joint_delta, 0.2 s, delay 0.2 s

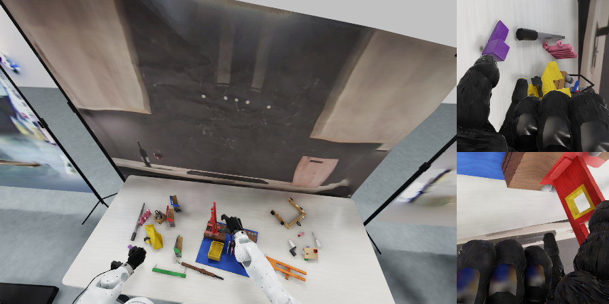R joints -76 -72 50 -89 -47 16 3, 508 9 113, 15 81 -56, -98 18 -1, 54, tips -18 -108 188, -18 -178 187, -4 -125 121, 9 -127 110, 20 -126 101. L joints 133 -28 -94 -97 124 6 12, 357 476 57, 38 49 -78, 81 -59 2, 34, tips -1 119 187, -4 169 185, 1 125 124, 13 124 111, 23 124 101. Camera -57 -39 1274, 71 3 -71, 5 -100 1

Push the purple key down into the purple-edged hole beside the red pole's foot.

R500500500500500500500503t500500500i500500500l500500500 L494496512509511512500499
